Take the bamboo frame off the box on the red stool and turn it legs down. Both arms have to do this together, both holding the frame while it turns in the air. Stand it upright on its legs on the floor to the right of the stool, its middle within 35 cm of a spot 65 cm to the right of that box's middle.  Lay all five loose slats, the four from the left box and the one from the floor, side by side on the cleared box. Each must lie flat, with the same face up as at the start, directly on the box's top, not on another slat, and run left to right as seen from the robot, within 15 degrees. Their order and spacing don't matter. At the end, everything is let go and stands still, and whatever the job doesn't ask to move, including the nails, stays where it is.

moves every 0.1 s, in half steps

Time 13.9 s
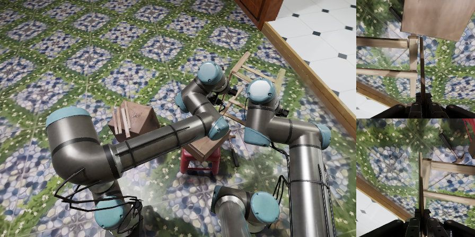C555 R598666370550580533423524558008 L555670405539580547418507557009

R558456498 L558460498
R532476498 L532478498
R514486499 L514490499
R506494498 L506496500
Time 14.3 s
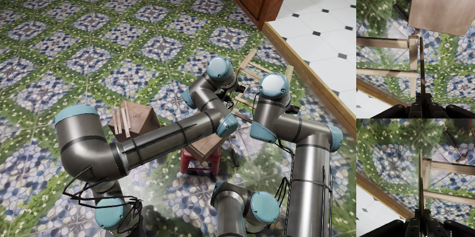C555 R604662370550580533422524558008 L561666404539580546418507557009

R502496498
hold
hold
hold
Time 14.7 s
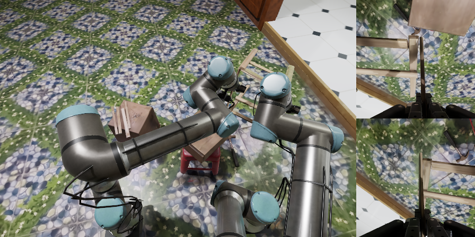C555 R604662370550580533422524558009 L561666404538580547418507557009

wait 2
R504508502496498502492 L502514500496498502492
R512518505492496501492 L506524498492496501492
R518526507490494503492 L510536497490494503492
R523532510488492503492 L512542495488492503492
R525534510486492503492 L514546493486492503492
